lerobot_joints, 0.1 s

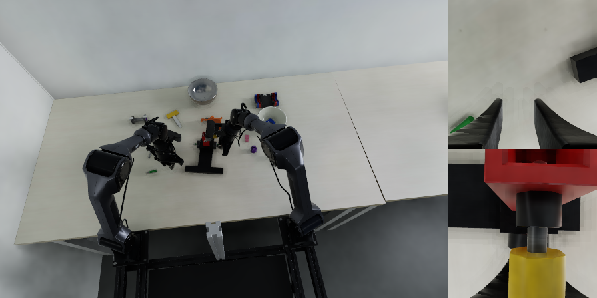R joints 27 126 -84 27 44 -75, 387 -54 27, 5 33 -94, 99 -16 0, 15. L joints -23 113 -69 -3 56 11, 306 169 44, -12 -1 -99, -52 -85 7, 28. Camera -156 -33 998, 47 -3 -88, -9 -100 -1
{"right_j1.pos": 27.1, "right_j2.pos": 126.2, "right_j3.pos": -83.5, "right_j4.pos": 26.7, "right_j5.pos": 43.8, "right_j6.pos": -75.2, "right_grip.pos": 15, "left_j1.pos": -23.3, "left_j2.pos": 113.3, "left_j3.pos": -68.9, "left_j4.pos": -3.4, "left_j5.pos": 55.6, "left_j6.pos": 11.4, "left_grip.pos": 28}

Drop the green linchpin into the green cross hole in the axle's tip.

{"right_j1.pos": 27.1, "right_j2.pos": 126.2, "right_j3.pos": -83.5, "right_j4.pos": 26.7, "right_j5.pos": 43.8, "right_j6.pos": -75.2, "right_grip.pos": 0, "left_j1.pos": -24.8, "left_j2.pos": 112.7, "left_j3.pos": -68.0, "left_j4.pos": 3.2, "left_j5.pos": 57.3, "left_j6.pos": 18.8, "left_grip.pos": 28}
